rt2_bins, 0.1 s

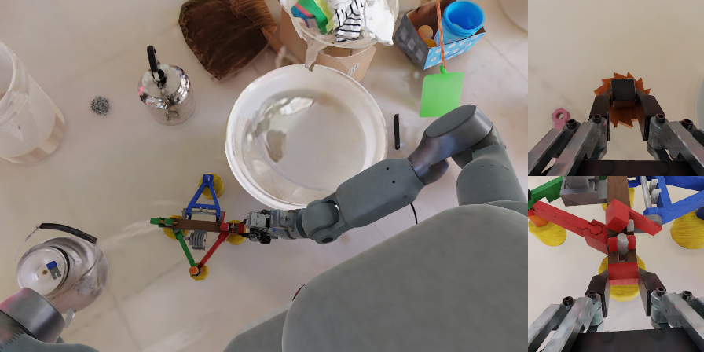R 316 44 103, 37 60 -71, 86 -51 1, 28. L 297 717 65, 50 54 -68, 73 -68 0, 22. Camera 110 68 1198, 28 -14 -95, -44 -90 0

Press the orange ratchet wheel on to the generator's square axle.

0 128 128 128 128 128 128 255 130 129 132 128 128 130 255
